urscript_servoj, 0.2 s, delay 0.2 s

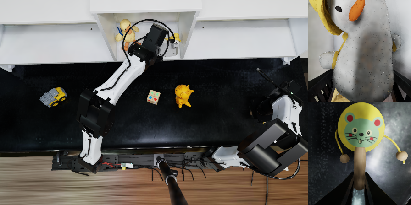R joints -45 95 60 -50 3 30, 203 -470 49, 1 -10 -99, -97 -24 1, 14. L joints -32 124 107 -32 -9 64, 501 -39 133, 63 -22 -75, -77 -3 -64, 70. Camera 53 -1 870, 25 -2 -97, -3 -100 2
servoj([-0.7831, 1.6606, 1.0486, -0.8678, 0.0580, 0.5281]) # right
rq_move(216) # right
servoj([-0.5585, 2.1615, 1.8666, -0.5573, -0.1576, 1.1156]) # left
rq_move(61) # left

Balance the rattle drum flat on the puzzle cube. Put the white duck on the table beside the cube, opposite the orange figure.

servoj([-0.7857, 1.6642, 1.0755, -0.8793, 0.0577, 0.5219]) # right
rq_move(255) # right
servoj([-0.5940, 2.0018, 1.7416, -0.6056, -0.1683, 1.0887]) # left
rq_move(174) # left
